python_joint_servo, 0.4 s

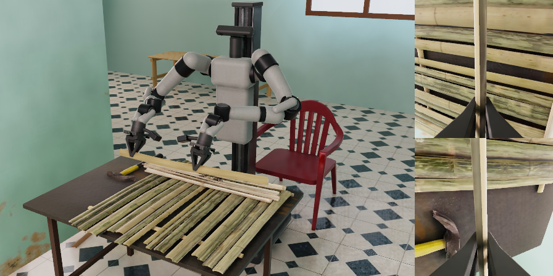R joints -15 45 -22 -126 -54 37 -79, 525 -214 142, 43 -1 -90, 90 -2 44, 9. L joints -35 39 -46 -117 -37 50 -65, 528 81 141, 41 -13 -90, -91 2 -42, 8. Camera 1899 820 831, -84 -42 -34, -45 89 0
right.servo_j([-0.268, 0.792, -0.391, -2.206, -0.939, 0.653, -1.387])
right.gripper.move(0.009)
left.servo_j([-0.603, 0.682, -0.806, -2.049, -0.649, 0.881, -1.133])
left.gripper.move(0.008)

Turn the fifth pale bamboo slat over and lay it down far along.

right.servo_j([-0.180, 0.768, -0.385, -2.174, -0.971, 0.613, -1.192])
right.gripper.move(0.001)
left.servo_j([-0.501, 0.666, -0.802, -2.028, -0.714, 0.831, -0.948])
left.gripper.move(0.000)
